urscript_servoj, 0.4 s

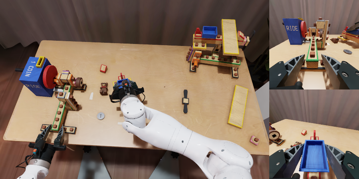R joints -49 -64 14 -95 67 14 -49, 524 36 98, 83 27 -49, 31 -95 1, 51. L joints -37 50 92 -109 -32 -24 15, 307 318 41, 96 -1 -26, -1 -100 0, 49. Camera 105 -46 829, 47 3 -88, 7 -100 0
servoj([-0.8597, -1.1186, 0.2406, -1.6510, 1.1644, 0.2406, -0.8523]) # right
rq_move(93) # right
servoj([-0.6458, 0.8711, 1.6129, -1.9015, -0.5628, -0.4108, 0.2657]) # left
rq_move(101) # left

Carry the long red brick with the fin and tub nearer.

servoj([-0.8639, -1.1322, 0.2331, -1.6184, 1.1699, 0.2451, -0.8368]) # right
rq_move(222) # right
rq_move(98) # left
